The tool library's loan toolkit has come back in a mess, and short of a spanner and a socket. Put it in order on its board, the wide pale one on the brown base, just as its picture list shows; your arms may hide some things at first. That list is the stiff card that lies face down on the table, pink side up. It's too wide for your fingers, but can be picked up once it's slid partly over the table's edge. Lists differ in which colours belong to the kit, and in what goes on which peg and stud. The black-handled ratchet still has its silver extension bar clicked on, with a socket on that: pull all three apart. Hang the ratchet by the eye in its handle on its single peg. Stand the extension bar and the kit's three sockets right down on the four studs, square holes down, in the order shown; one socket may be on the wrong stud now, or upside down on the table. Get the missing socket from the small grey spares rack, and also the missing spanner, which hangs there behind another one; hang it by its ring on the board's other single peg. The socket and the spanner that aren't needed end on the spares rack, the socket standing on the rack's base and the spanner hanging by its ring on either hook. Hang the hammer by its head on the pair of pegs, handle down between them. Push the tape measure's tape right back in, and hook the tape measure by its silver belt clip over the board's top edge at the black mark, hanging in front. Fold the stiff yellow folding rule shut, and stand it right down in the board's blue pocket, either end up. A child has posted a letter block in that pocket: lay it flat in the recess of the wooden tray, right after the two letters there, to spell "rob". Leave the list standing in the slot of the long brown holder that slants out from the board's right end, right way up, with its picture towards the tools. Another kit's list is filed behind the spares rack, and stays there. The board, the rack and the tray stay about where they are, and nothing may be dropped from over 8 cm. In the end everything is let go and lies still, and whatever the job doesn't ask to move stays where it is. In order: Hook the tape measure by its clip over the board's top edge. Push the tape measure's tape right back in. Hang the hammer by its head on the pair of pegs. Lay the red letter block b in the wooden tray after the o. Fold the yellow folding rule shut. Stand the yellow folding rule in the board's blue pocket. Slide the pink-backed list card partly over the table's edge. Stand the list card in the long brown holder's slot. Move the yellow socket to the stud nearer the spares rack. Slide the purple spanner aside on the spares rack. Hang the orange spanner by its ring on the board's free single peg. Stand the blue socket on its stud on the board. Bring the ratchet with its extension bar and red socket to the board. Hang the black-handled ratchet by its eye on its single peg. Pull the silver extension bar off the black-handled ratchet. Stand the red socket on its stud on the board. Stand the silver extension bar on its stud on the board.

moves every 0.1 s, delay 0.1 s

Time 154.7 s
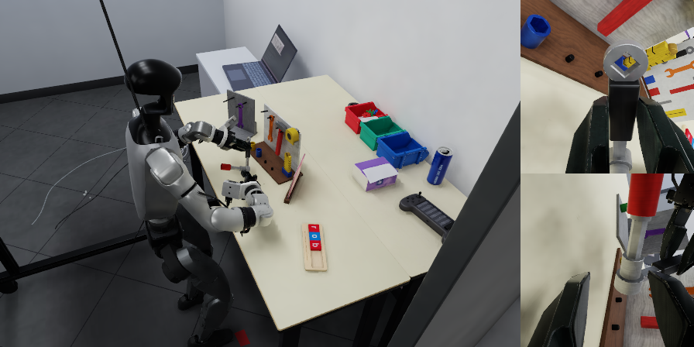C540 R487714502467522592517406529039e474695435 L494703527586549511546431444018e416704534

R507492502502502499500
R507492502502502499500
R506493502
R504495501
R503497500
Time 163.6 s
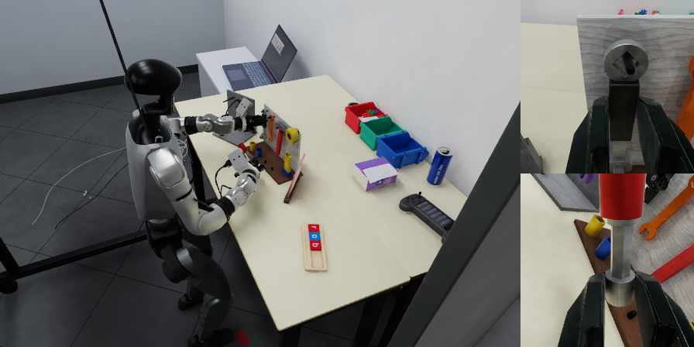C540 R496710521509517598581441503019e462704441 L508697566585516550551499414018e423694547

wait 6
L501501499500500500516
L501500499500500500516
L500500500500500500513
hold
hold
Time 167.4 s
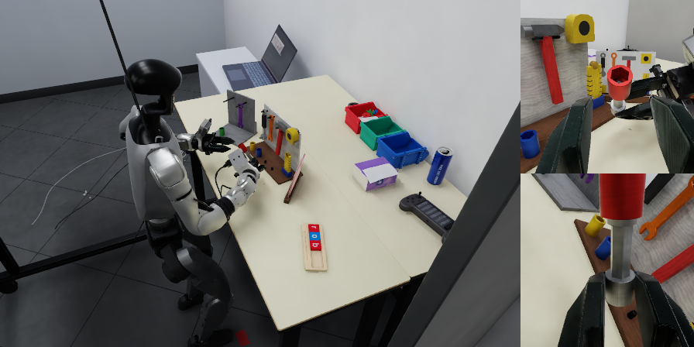C540 R496710521509517598581441503019e462704441 L479698524596489473473498404040e390692540

hold
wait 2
L505500498499500501500
L510500497498500502500
L516500495497500503500
L519499494497500502500
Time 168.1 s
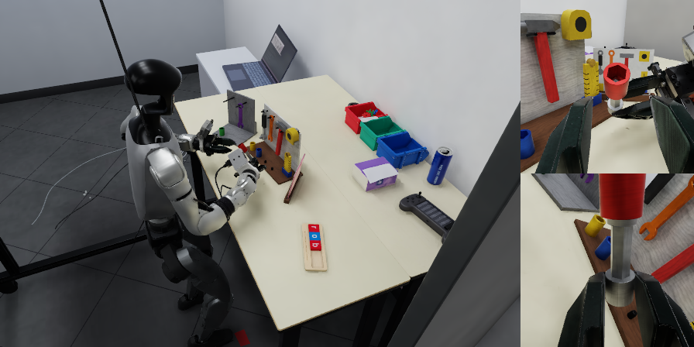C540 R496710521509517598581441503019e462704441 L481698523596490472472497404040e392693540

L520499494497500502500
L519499494
L516501496
L513501498
L507502500499499501460
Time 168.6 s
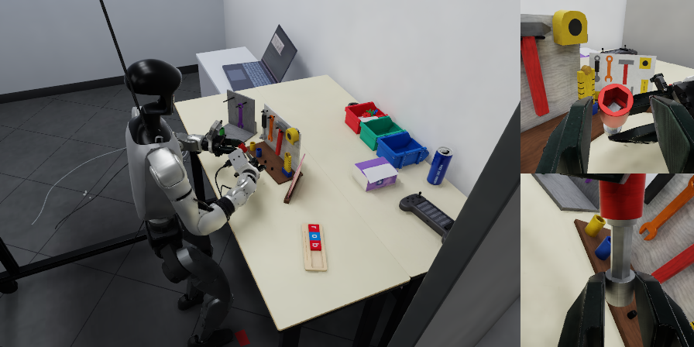C540 R496710521509517598581441503019e462704441 L489697520596491472471495404040e398696541

L503501501499499501460
L501500501499500500474
L501500499500501500479
L501500499500501500479
L501500499500500500479
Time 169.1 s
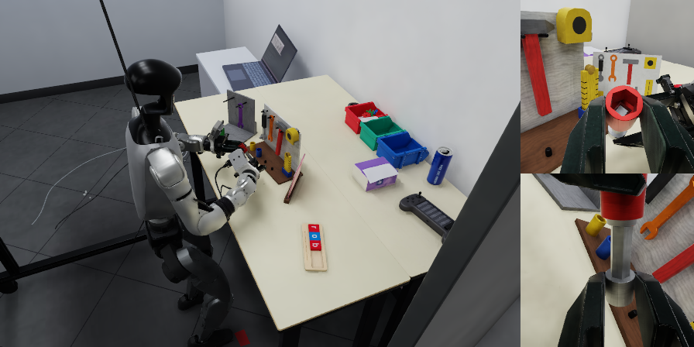C540 R496710520509518598581441503019e462704441 L490697521596491474473495404022e400697541

hold
hold
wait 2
L498497500
L497495501502499501490
L495492501
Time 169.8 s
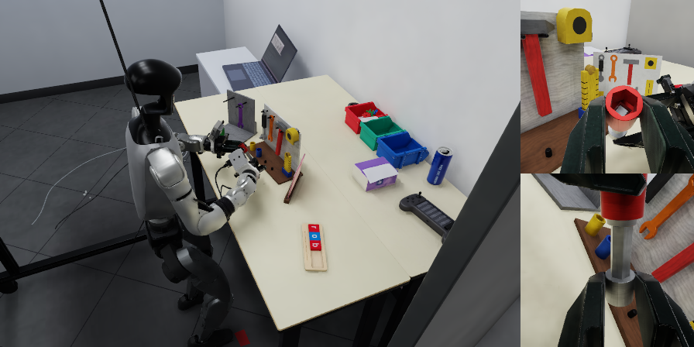C540 R496710521509517598581441503019e462704441 L490697521596492474474495404022e399697541

L494491502
R502501500 L493488503
R503502499 L492486503
R504502499 L492485503
R503501499 L492486503
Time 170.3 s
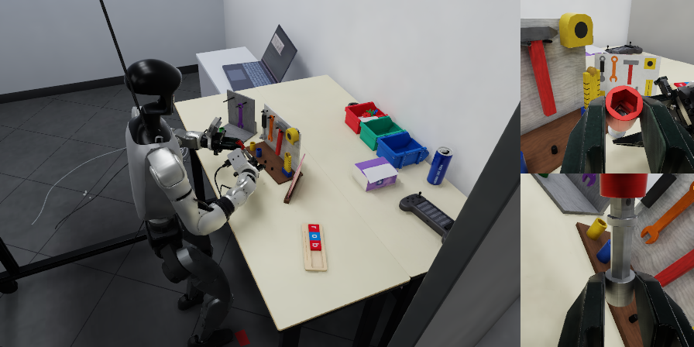C540 R496709521508517598581441503019e462704441 L487694521596494474474496404022e397694542

L496490504
L498493503
L500496503
L500496503
L500497503
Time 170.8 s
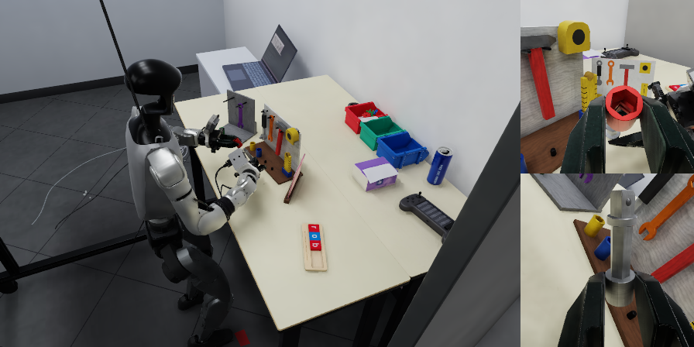C540 R496710521509517598581441503019e462704441 L486692521596493473473496404022e396692543

L500497503
L499498502
L499498501
L500498501
hold
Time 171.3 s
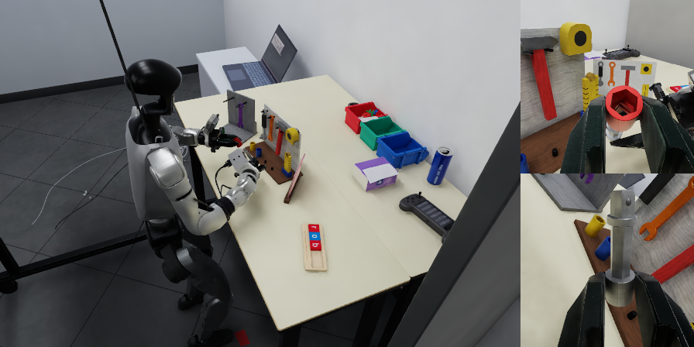C540 R496710521509517598581441503019e462704440 L485692522596493474473496404022e396692543

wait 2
R502500496 L504505504501497501490
R504500491 L508509507502495504490
R506500487 L515520512504492508490
R506501484 L520528514505491511490
R505501486 L528537519505488514490
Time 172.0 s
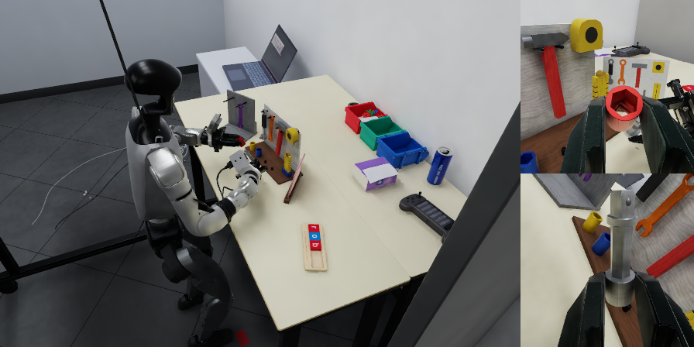C540 R498709518509517598580441503019e462704439 L489694524598496480480496402022e399694544

R504501488 L532542521506487517490
R502501493 L534545521505486521490
R501502496 L532545520503486524490
R500502498 L527541517500485528490
R500502498 L522537516498484531490
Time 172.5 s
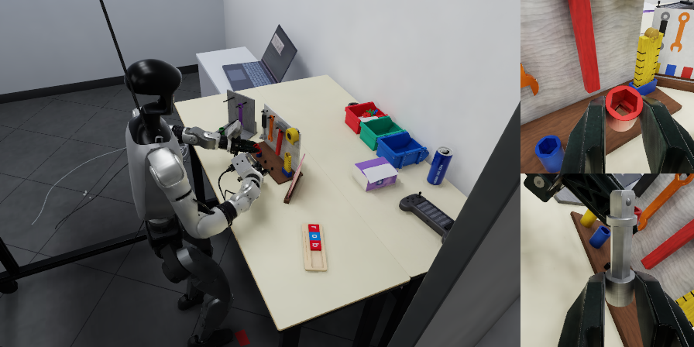C540 R499709514508517598580441503019e463703437 L504707532598521499499499400022e413697543

R500502499 L515530513497485530490
R500502499 L510525512496486528490
L503517508498491519490
L500511504499496510490
L498505502500499504490
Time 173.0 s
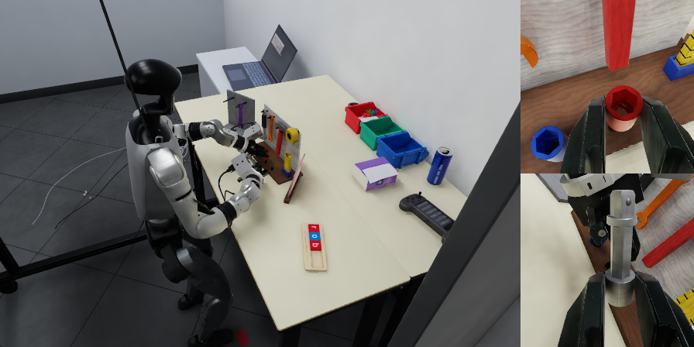C540 R499709514509517598581441503019e462703437 L510717536583553514518498402022e430697541

hold
hold
L502499499
L502499500
hold
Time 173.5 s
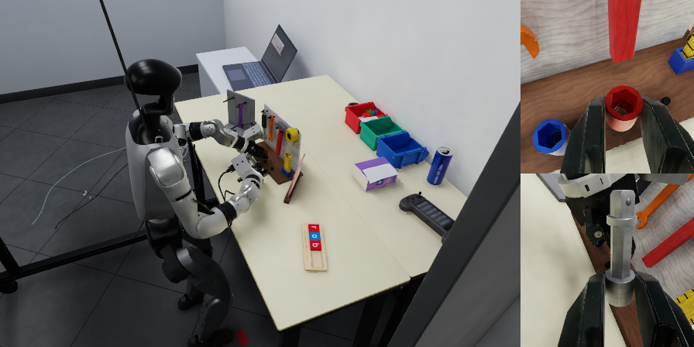C540 R499709514509517598581441503019e462703437 L510718537582555515519499402022e430697541

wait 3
L499502500
L499505501501501500490
L499507501
L499508502
L498506502
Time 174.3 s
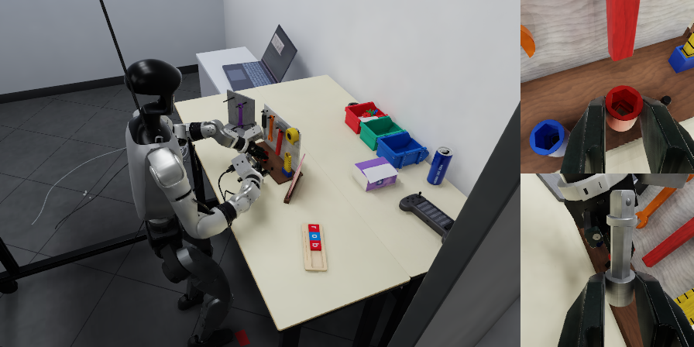C540 R499709514509517598581441503019e462703437 L510719537582555514518499402022e430697541

L499503502
L499503502
L499504502
L499504502
L499505501
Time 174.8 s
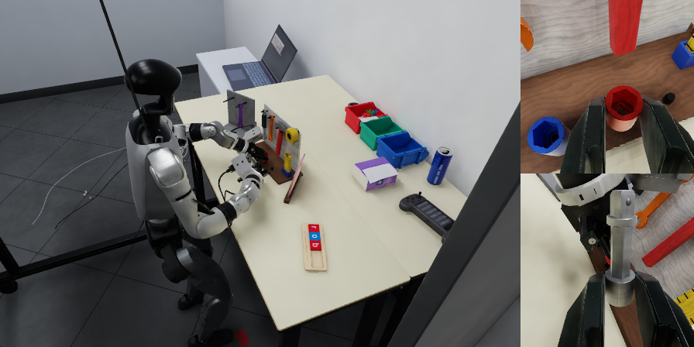C540 R499709514509517598581441503019e462703437 L510720537582555514518499402022e429697541

L500505501
L500506501
L500508501
L500508501
L500507500
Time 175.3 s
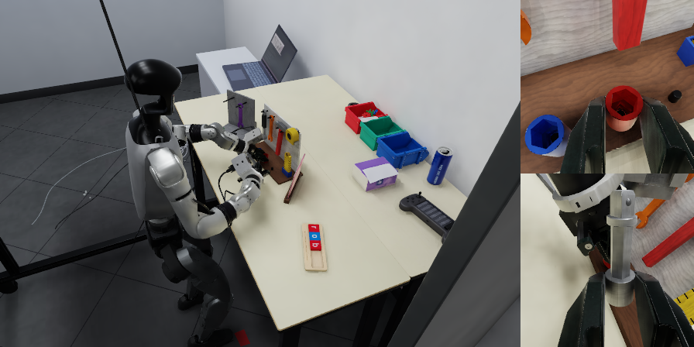C540 R499709514509517598581441503019e462703437 L510722537582555515518499402022e429697541

L500503500
hold
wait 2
L499501500501500500514
L500501500501500500512
L500501500500500500510
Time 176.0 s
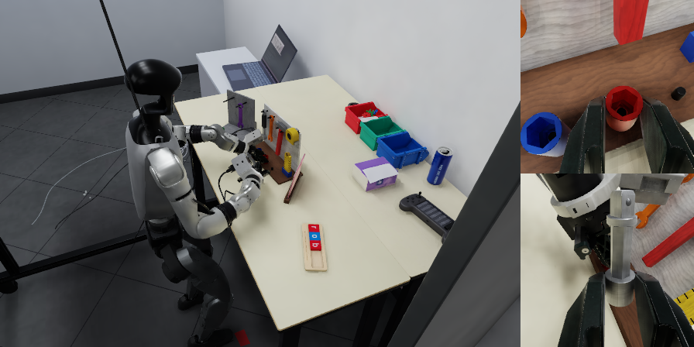C540 R499709514509517598581441503019e462703437 L510723537582555515518500402027e429698541

hold
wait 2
L496496499
L492491498
L485482496
L480476494
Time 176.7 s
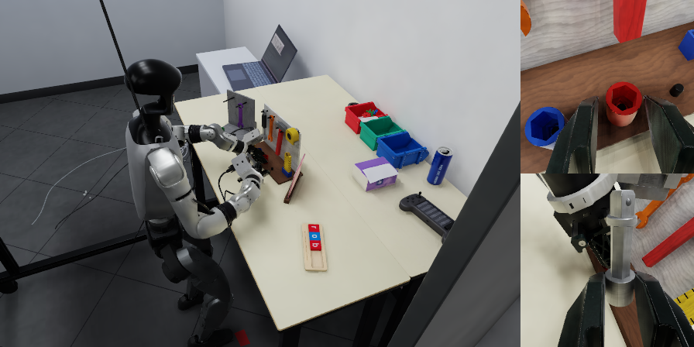C540 R499709514509517598581441503019e462703437 L508721537582555516519500402032e425698541

L475476485497507489500
L473479475495514479500
L474478471495518471500
L479473468497520466500
L480474468499520465500
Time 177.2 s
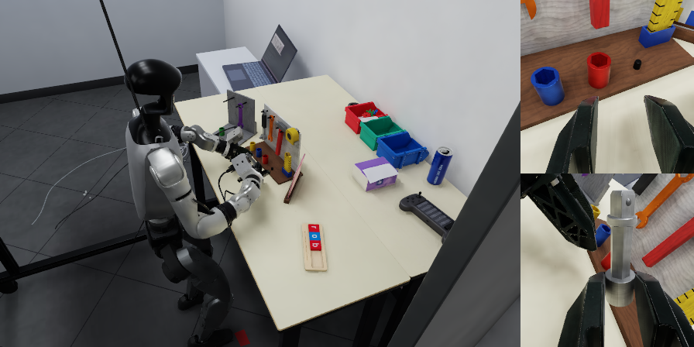C540 R499709514509517598581441503019e462703437 L495715530594534499502490400032e409699541

L479476468500519465500
L482479472501516469500
L485481473501514472500
L489485479501510479500
L491490483501507484500
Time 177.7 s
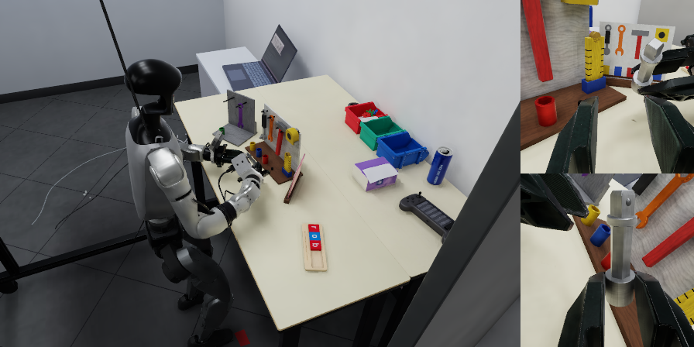C540 R499709514509517598581441503019e462703437 L489707520598494479479494402032e399701535

L494496489500504492500
L496499493500503497500
L498501496
L498502497
L498502497
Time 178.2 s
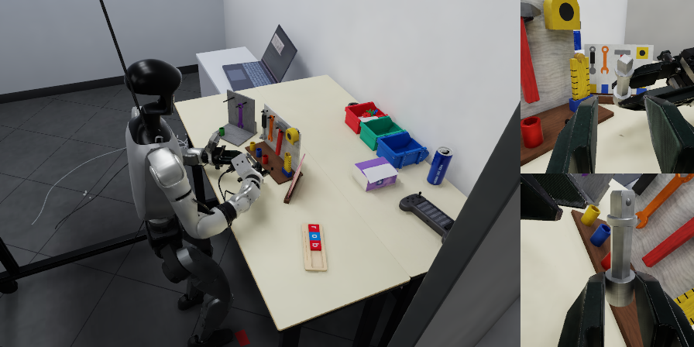C540 R499709514509517598581441503019e462703437 L487705517595483474473498404032e399702533

L498502498
L499502498
hold
hold
hold
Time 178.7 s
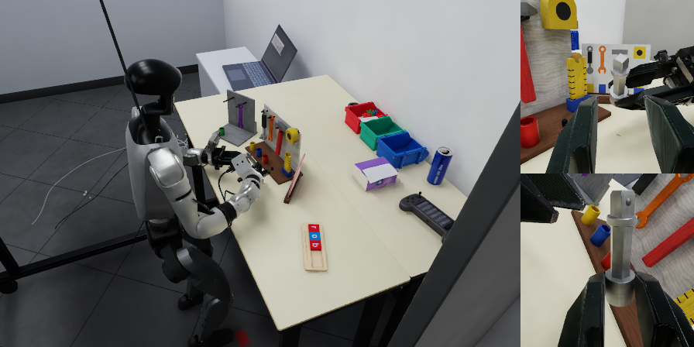C540 R499709514509517598581441503019e462703437 L487705516595484473473498404032e400702533

hold
L505501499
L510501496
L517500494499499499500
L520500492
L521500493
L521500494
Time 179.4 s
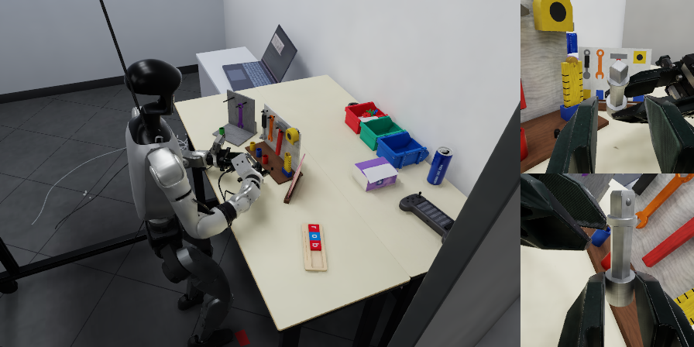C540 R499709514509517598581441503019e462703437 L494705513595482474473496404032e405704531

L517499495
L514499496
L508500497501500501467
L504500498501500500467
L502499499501500500481
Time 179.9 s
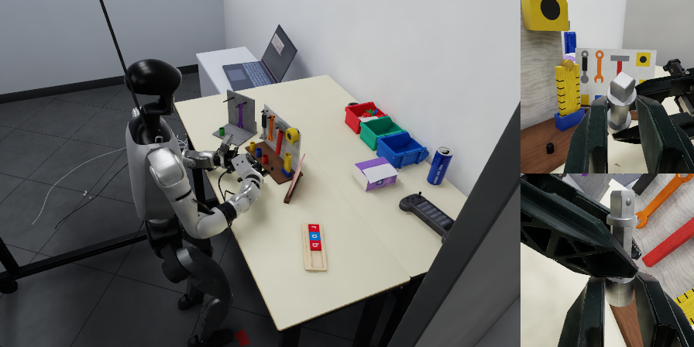C540 R499710514509517598581441503019e462703437 L498705512595483474473496404015e409705531

L501499499501501500489
L501499499501501500489
L501499499501501500489
L501499499
hold
hold
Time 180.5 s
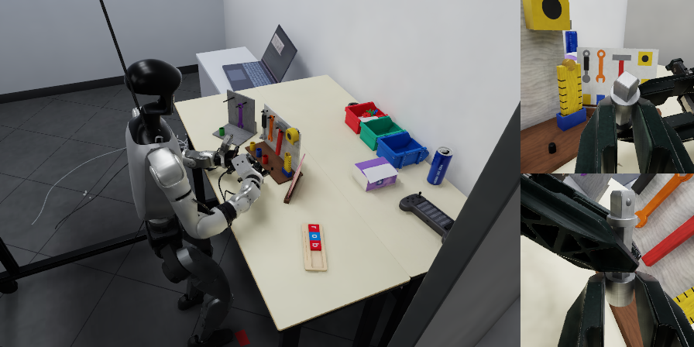C540 R499710514509517598581441503019e462703437 L499705512595483474473497404011e410705531

hold
R499500500500500499522
R499500500500500499522
R500500500500500500519
L500497500
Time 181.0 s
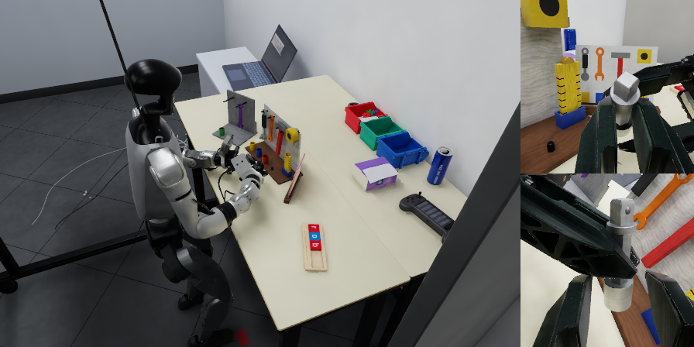C540 R499709514509517598580441503039e462703436 L499705512595484473473497404011e410705531

L500498500
L500498500
hold
R500500493
R499498487
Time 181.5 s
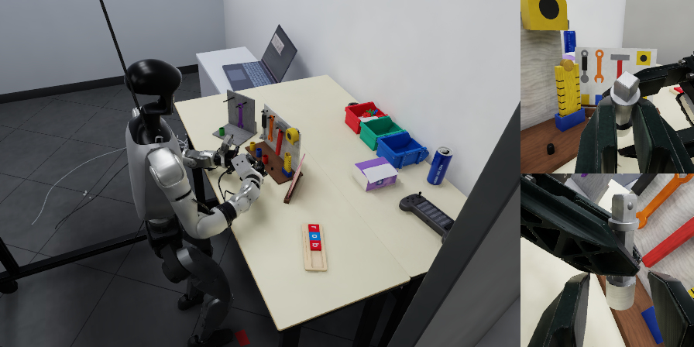C540 R499710514509517598581441503040e462703435 L499705512595483473473497404011e410705531

R498495476
R498491469
R499484466508502510500 L505503504502491509490
R501476467514505520500 L510507508504483518490
R503471468517508528500 L517511513505480527490
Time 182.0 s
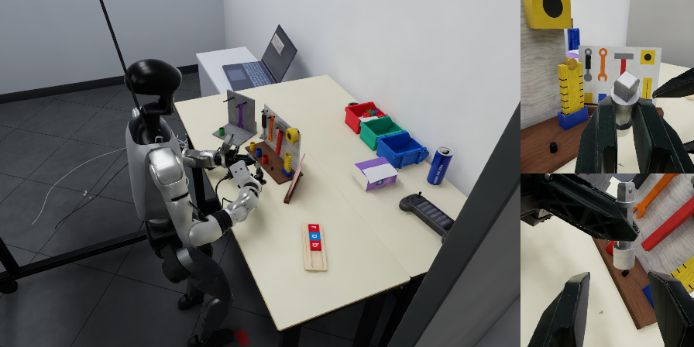C540 R498707501509513599587450498040e457702428 L500705513598491481481497402011e412705531

R505472467517508530500 L521515518505480531490
R504474471515507528500 L525517523503483531490
R504477474514507526500 L524521525500485531490
R502482480511506521500 L520522525499487528490
R502486484509505517500 L516523523498489525490
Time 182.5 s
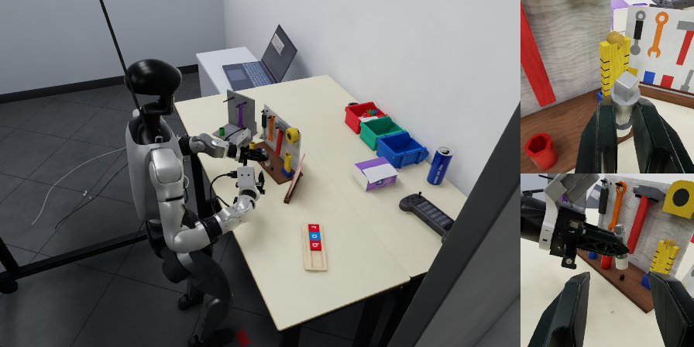C540 R499698490518498598598491482040e451701422 L512708522595530506506500400011e425704531

R502491491505503509500 L510520518498492520490
R502496495502501504500 L508516515498493515490
R501499497 L503511508499496509490
R501500497 L501506504499498505490
R501500498 L500503500
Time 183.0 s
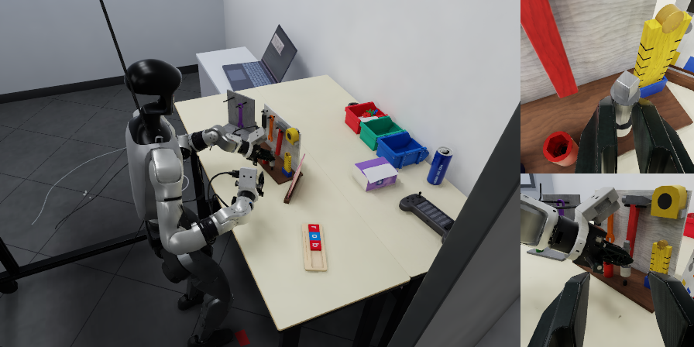C540 R499696488520495598598500479040e449701421 L516713526587547514515500401011e435702529

R501500498
R501500498
hold
hold
hold
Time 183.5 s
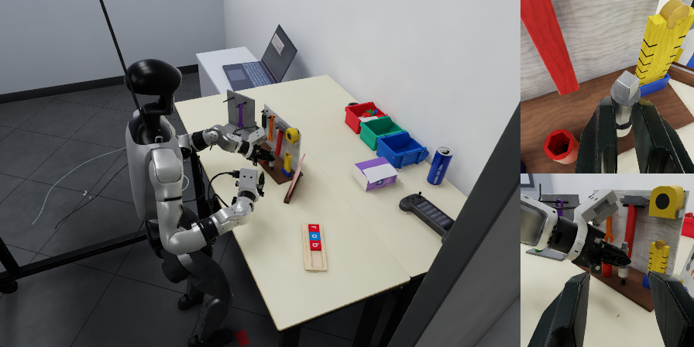C540 R500696488521495598598500479040e449701420 L516713527587548514515500401011e435701529

hold
L500503500
L499506500
L499507500
L499508500
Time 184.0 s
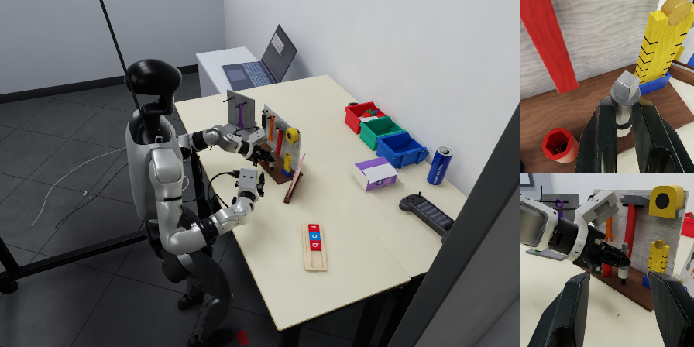C540 R499696488521495598598500479040e449701420 L516714526586549513516499401011e435702529

L500505501
L500503502
L499503502
L500503502
L500504502
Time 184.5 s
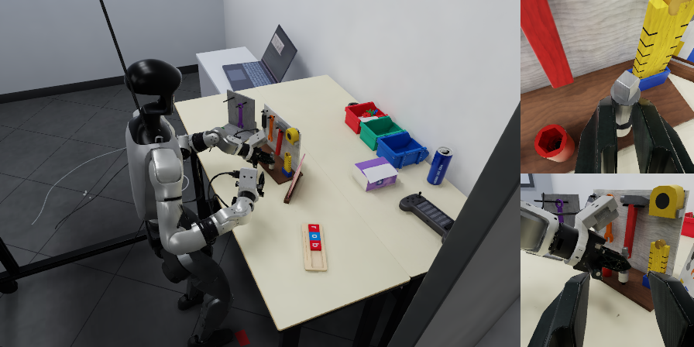C540 R499696488521495598598500479040e449701420 L516716526586549513515499401011e434702529

L500505502
L500505502
L499507502
L499509503
L498511503
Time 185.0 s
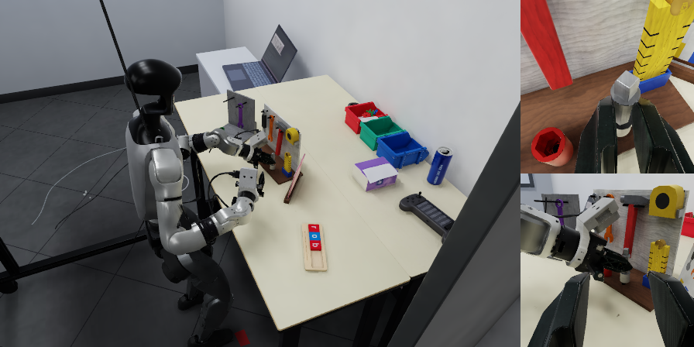C540 R499696488521495598598500479040e449701420 L517716526587547513516498401011e434702529

L497511502
L496511502
L496511502501501503490
L495511502501501503490
L495511502501500503490
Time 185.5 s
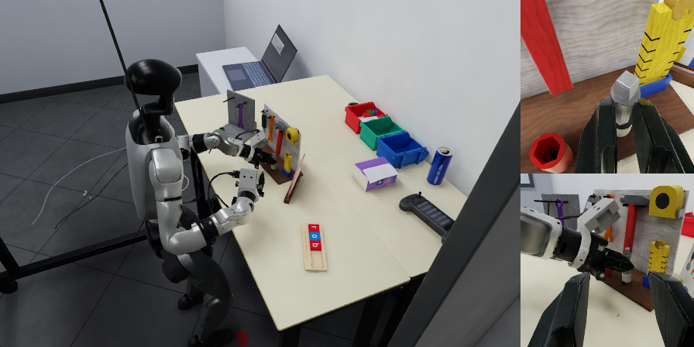C540 R499696488521495598598500479040e449701420 L517716526588545512515498401011e434702529

L495511502501500503490
L495511502502500504490
L495511502502500504490
L495511502501499504490
L495510501501500504490
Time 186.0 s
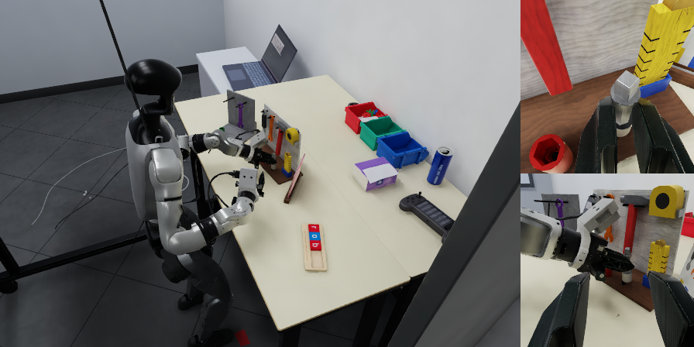C540 R499696488521495598598500479040e449701420 L517716526589544512515498401011e434702529

L496508501501500503490
L497505500
L498503501500500502490
L498500500
L497498500
L496497501
L495499501500500502490
L494501501500499503490
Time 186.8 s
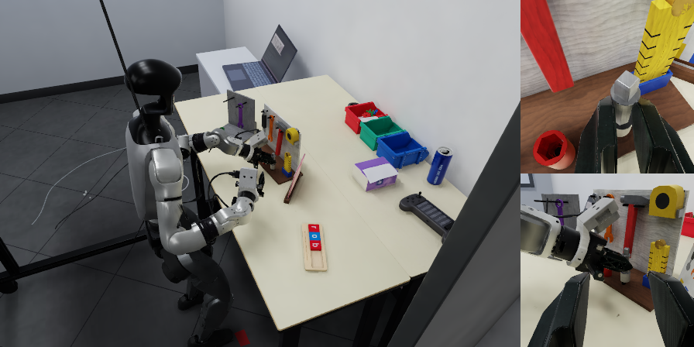C540 R499696488521495598598500479040e449701420 L516717527587547512514499401011e434702529

L496499500
L498499500
L499501500
L499502500
L499504500
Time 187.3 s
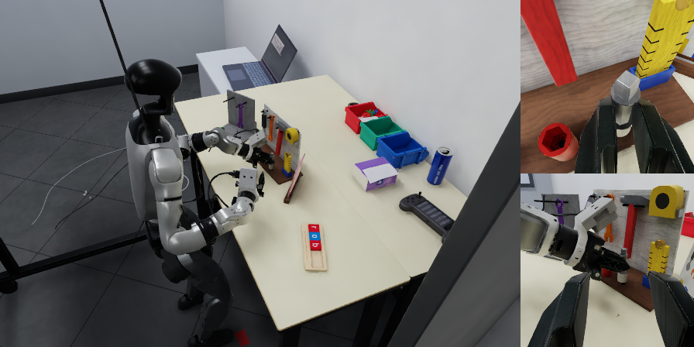C540 R499696488521495598598500479040e449701420 L515717527586549513515499401011e434702529

L500504500
L500506500
L499508501
L499509501
L499510501
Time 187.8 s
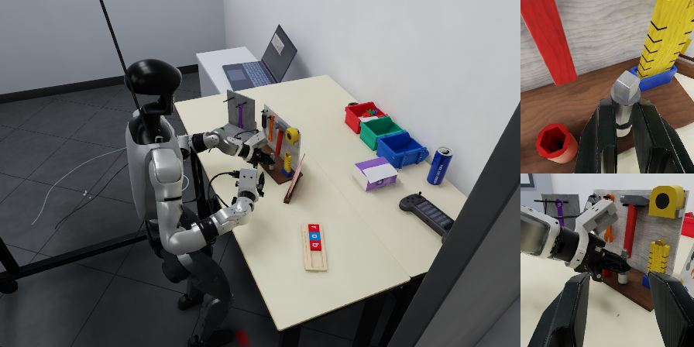C540 R499696488521495598598500479040e449701420 L516718527587548513516499401011e434702529

L499507501
L499504501
L499504501
L498504501
L498504501
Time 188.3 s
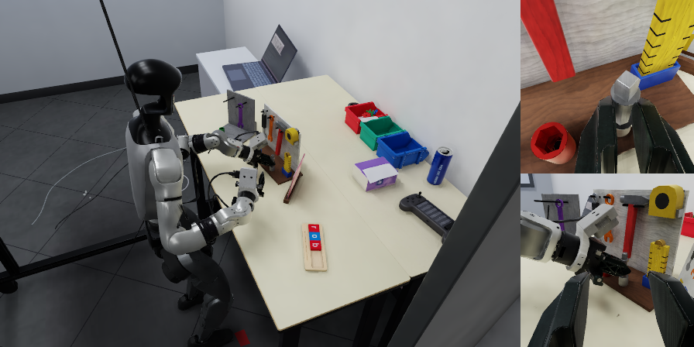C540 R499696488521495598598500479040e449701420 L516719527587548513516499401011e433702529

L498504501
L498503501
L498503501
L498503501501500501516
L498503500501500501516
L499502500500500500513
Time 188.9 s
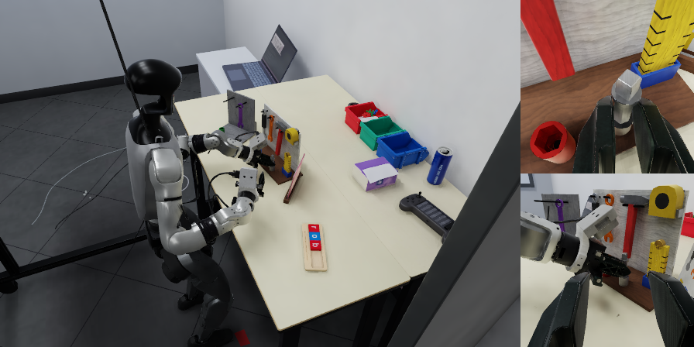C540 R499696488521495598598500479040e449701420 L515720527586550513515499401019e433702529

L503494500
L504493500
L503495500
L502497500
L497493499
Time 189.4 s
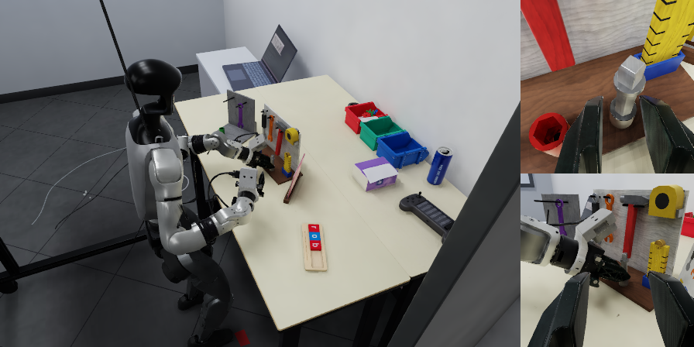C540 R499696488521495598598500479040e449701420 L515721527586549513516499401026e432703529

L492489499
L484483497
L477481496
L469479504500501493500
L463480513502501485500
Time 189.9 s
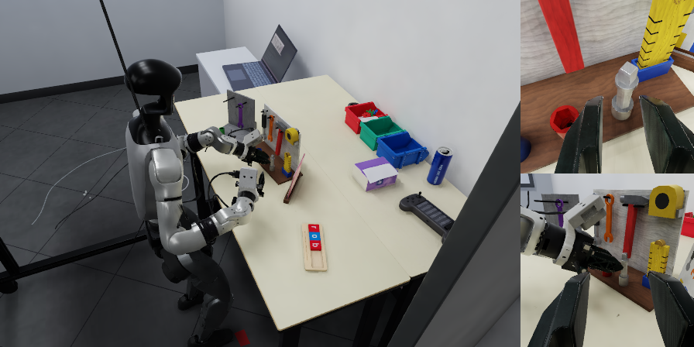C540 R499696488521495598598500479040e449701420 L508714528587547514516500401026e425703531

L458477523502500480507
L460469526502500477507
L463467530502500479507
L466468532503499480500
L470471529503499482500
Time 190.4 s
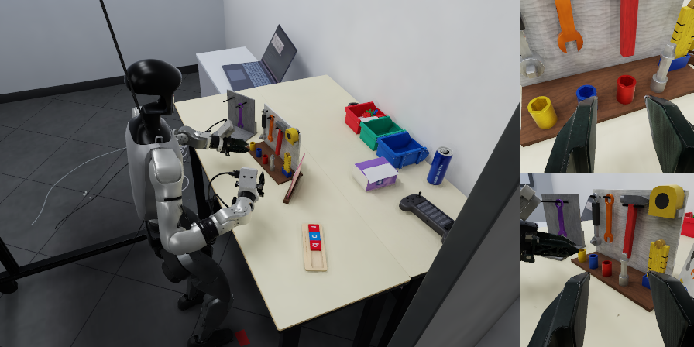C540 R499696488521495598598500479040e449701420 L490707540596523516517498402035e402702534

L471475527504498483500
L475479522504498484500
L477485520504497486500
L481489515503497488505
L484493512503498491505
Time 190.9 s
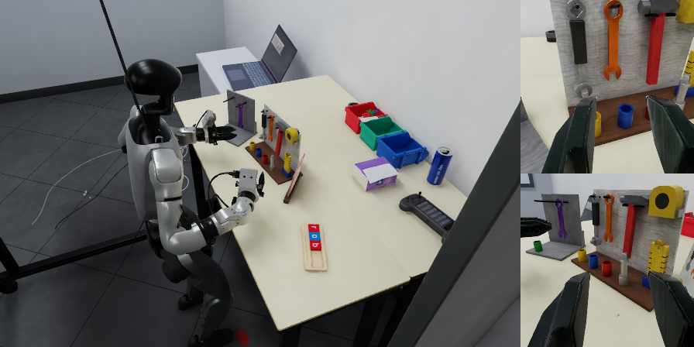C540 R499696488521495598598500479040e449701420 L480699548598502519519498402036e389698531

L490497508502499495500
L494500505
L496503503
L496504502
L496505502
